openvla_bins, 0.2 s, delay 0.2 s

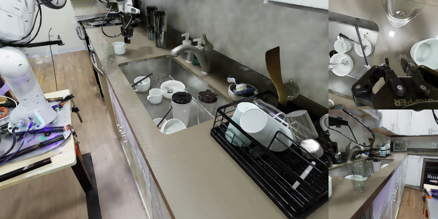R -251 -462 1207, -4 90 44, -64 -36 68, 37. Camera 499, 0 -78 -62

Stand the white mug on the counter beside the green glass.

142 145 122 128 133 135 108
